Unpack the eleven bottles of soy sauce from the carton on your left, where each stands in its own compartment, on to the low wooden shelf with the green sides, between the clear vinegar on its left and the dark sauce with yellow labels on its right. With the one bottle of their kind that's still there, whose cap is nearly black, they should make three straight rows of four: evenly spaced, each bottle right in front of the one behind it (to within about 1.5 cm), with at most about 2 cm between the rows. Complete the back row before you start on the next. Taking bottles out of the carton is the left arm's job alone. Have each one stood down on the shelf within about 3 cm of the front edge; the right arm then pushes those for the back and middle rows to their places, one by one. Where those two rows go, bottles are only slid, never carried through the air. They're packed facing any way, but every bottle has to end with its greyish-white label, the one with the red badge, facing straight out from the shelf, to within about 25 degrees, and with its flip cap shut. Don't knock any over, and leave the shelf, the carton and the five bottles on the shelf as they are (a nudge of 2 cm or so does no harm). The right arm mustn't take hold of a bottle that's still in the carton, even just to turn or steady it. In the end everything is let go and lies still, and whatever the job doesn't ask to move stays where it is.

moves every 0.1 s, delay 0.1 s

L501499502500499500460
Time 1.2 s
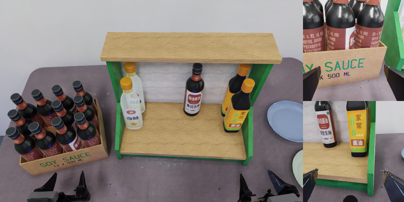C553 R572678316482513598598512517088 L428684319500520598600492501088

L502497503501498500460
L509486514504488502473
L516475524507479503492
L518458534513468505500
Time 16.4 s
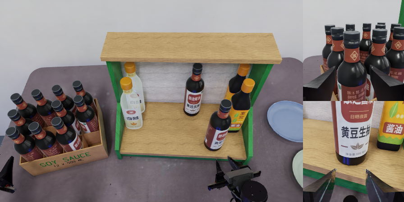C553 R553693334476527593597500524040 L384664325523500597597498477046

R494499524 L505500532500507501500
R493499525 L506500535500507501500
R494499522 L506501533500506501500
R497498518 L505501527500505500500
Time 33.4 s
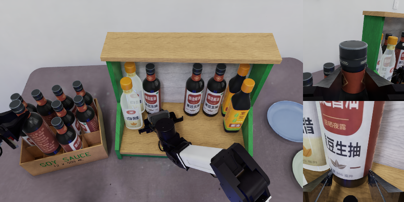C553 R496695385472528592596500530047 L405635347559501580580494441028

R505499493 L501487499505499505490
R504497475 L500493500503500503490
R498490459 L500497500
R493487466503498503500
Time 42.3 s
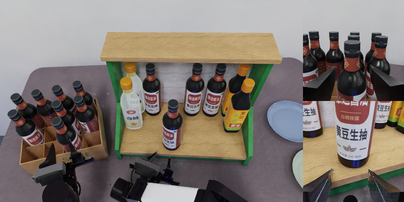C553 R504693337538526589592500461047 L426661334468497595595498532046

L499509500496500501500
L499505499
L499503499
hold
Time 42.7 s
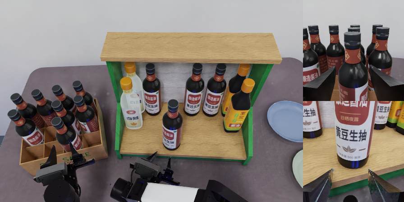C553 R504693337538526589592499461047 L425663334468500595595500532046

hold
hold
R502501504 L499500503
R504501508 L498500506
R509500519 L496498520
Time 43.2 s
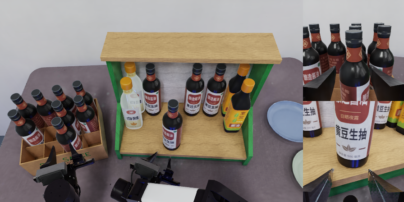C553 R505694338538526589592499461047 L424665335467501594594501533046

R513498529 L493495531
R510499527 L493494534
R503499519 L493493532503501500500
R500500514 L494494525503501500500
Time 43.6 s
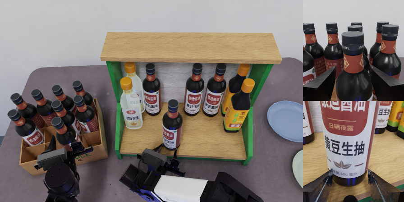C553 R509693346539525589592499460047 L421665347466502594594501534046

R501500513498498500500 L496494518
R501500515499495501500 L498495510502501500463
R501500517499493502500 L500496504501501500463
R501500520499492503500 L501497501501501500477
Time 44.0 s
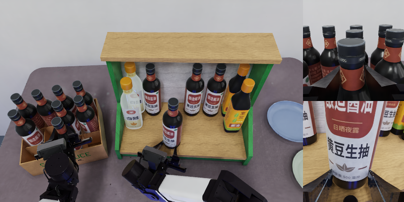C553 R510694349536525590593497464047 L420664351466501594594501534028

R501500520499491502500 L502498501501501500482
R500500520499490502500 L502498501501501500482
R500499519499490502500 L502498501501501500482
R500499522499488502500 L502495501
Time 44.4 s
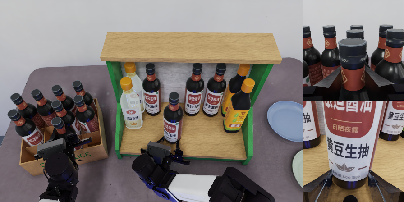C553 R511694355527525593596498473048 L420664351466501594594501534028

R500499525499486502500 L502493501502501500490
R501499531500483502500 L502480501504501500490
R502499535500480501500 L501466501507501500490
R502499537500478501500 L500448501507500500490
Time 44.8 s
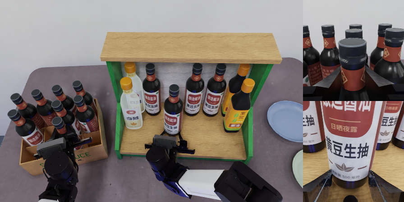C553 R513694364510527596599499490048 L420664351468505595595502532028

R502499538500477500500 L499430501509499499490
R501499535501479500500 L498415500512499499490
R500500500500500500500 L500500500500500500490
R500500500500500500500 L500500500
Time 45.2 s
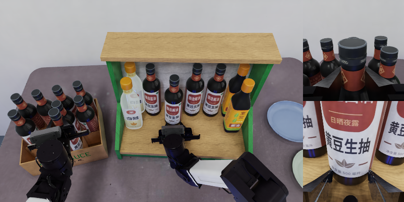C553 R515697370499530595600496502047 L421653352469506595595503531028

R498495504501497502500 L499496500
R499492505502497503500 L497463501511498500490
R497495499 L496459502515497500490
R497495500 L496450504515497500490
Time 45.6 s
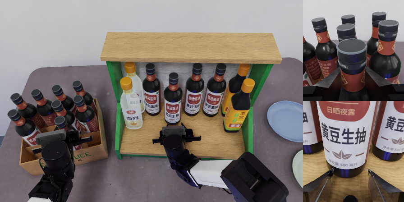C553 R515697371498531595600497503047 L422663351471521593596508528028

R496494500 L496441505514497500490
R496494500 L495443504515497500490
R497494500 L495451502516497500490
R497496501 L495460501514497500490
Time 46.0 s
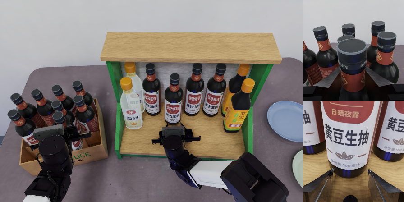C553 R515696371497530595600498504047 L422658352471521594596508527028

R498498501 L495461502514497500490
L495460502515497500490
L495458502516497500490
L496462502514497499490
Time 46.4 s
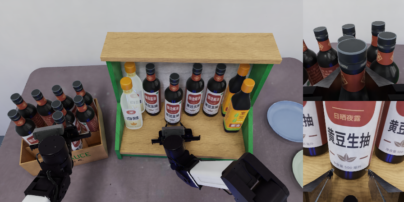C553 R514696371496529595600498505047 L422656352471519594596508528028

L497471502511498499490
L499481501508499499490
L501489501505500499490
L501494501503501500490
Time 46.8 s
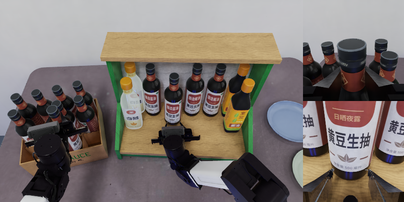C553 R514696371496529596600499505047 L421650353468511594595505531028

L501496501
L501497501
hold
hold
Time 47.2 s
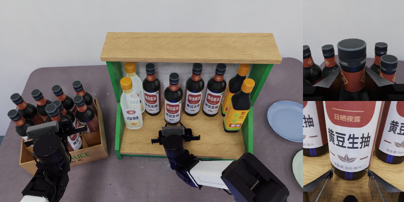C553 R514696371496529596600499505047 L421649353469510594595505531028

hold
R501499501 L501498500
R500498501 L500497500
R500495504501501500500 L500488499501500499490
R500493506502502500500 L500480499
R501495509 L500471499500499498490
R503498512 L499469499
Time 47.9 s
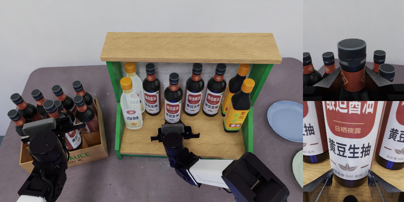C553 R514693373497527596600499503047 L421639353469507595595503531028

R503499516 L499479498498499498490
R504500519 L499490498496499498490
R505501518 L499501499495499499490
R505502517 L500507499496499499490
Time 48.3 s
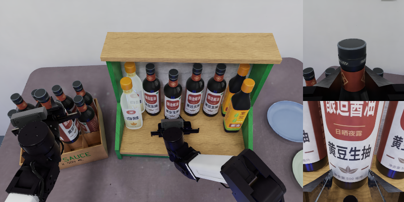C553 R514693379496527596600499504047 L421630353469506595595501531028

R506503515 L500510500496499499490
R507503514 L500510500496499499490
R507503512 L499509500497499500490
R507503511 L499508500497499500490
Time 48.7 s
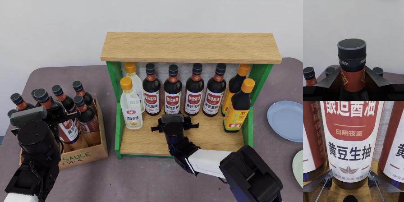C553 R514693383495527596600500505047 L421631352469508595595501531028

R507503508 L499506500
R507503505 L500506500
R506503494 L500504500
R506503485
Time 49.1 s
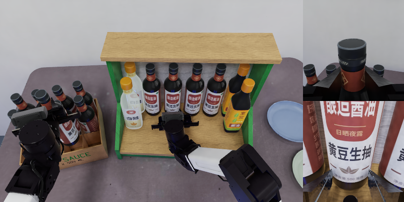C553 R514693384495527596600499505047 L421632352468509594595501532028

R504501465
R500496450
R496495457
R499496472
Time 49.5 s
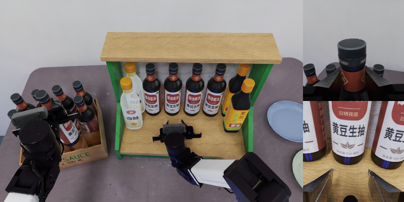C553 R514693368496528596600497505047 L421632352468509594595501532028

R503498488501503501500
R502498495
R501499499
hold
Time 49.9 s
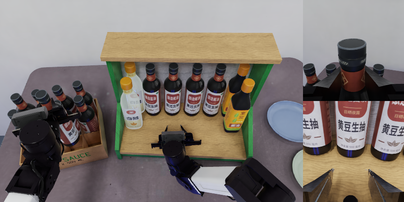C553 R514693366498527596600498503047 L421632352468510594595501532028

hold
hold
R503499498 L501500500
R505499496 L502500500
R520496487 L512499500500503500490
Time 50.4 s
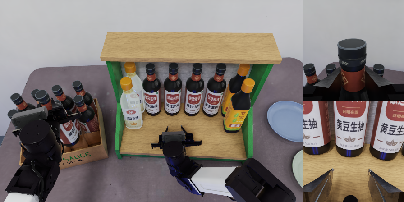C553 R515693365498527596600498503047 L421632352468510594595502532028

R535494478 L521498499500506500490
R550491470500501501500 L541496499500512500490
R557489464 L555495497500517500490
R560488462501501500500 L566495497500522500490
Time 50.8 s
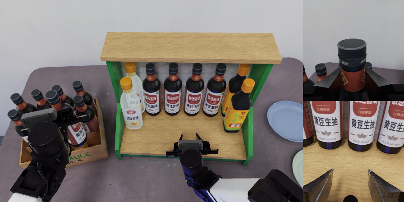C553 R534690352500528596600499501047 L434632352479510597598502521028

R560489461 L570494497501524500490
R560490461500500500500 L571494498501526501490
R560492460 L571495499502527501490
R556495462498500498500 L572496499502528500490
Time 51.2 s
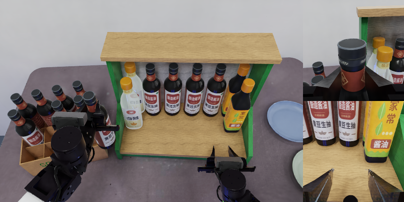C553 R555685338502525597600501498047 L458632350508511599600502492028

R550498465497499498500 L573495499502529499490
R532503476497498498500 L574496500503531499490
R515507485496497498500 L575497500503532499490
R504505493497497498500 L575498500503532499490
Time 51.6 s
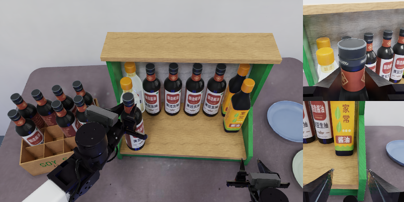C553 R573682326503525597600501496047 L488636350547512587588501452028

R500502497 L574497499503533498490
R499501499 L574496499504532498490
L574496498504532498490
L573497497504530498490
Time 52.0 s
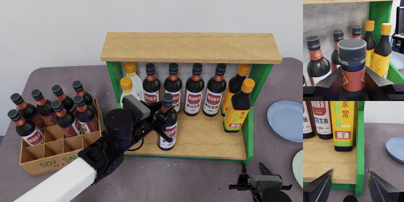C553 R573683326503527596600500497047 L516639352576513563564500423028

L573499496504528497490
L569500495503525498490
L565500495503524498490
L550503495502519498490
